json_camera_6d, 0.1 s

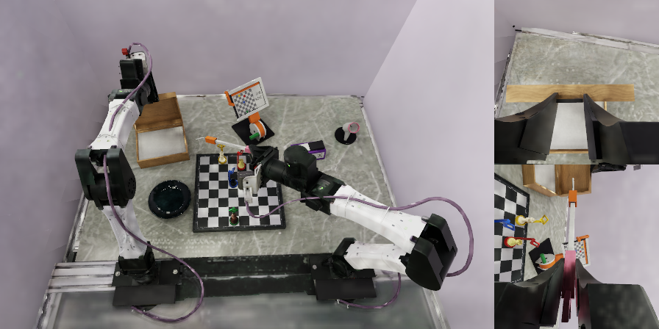R 11 -37 816, -81 -33 48, -5 -79 -61, 14. L -351 -245 989, -19 -41 89, 98 -17 13, 34. Camera 953, 2 -52 -86
{"right": {"position": [0.011, -0.037, 0.816], "rotation": [-0.579, 0.523, -0.626, -0.047, -0.788, -0.614], "gripper": 0.014}, "left": {"position": [-0.351, -0.245, 0.989], "rotation": [-0.101, -0.895, -0.435, 0.977, -0.172, 0.128], "gripper": 0.034}}

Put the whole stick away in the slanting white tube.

{"right": {"position": [0.011, -0.037, 0.816], "rotation": [-0.579, 0.522, -0.626, -0.047, -0.788, -0.614], "gripper": 0.000}, "left": {"position": [-0.337, -0.201, 0.967], "rotation": [-0.113, -0.904, -0.412, 0.974, -0.182, 0.134], "gripper": 0.000}}
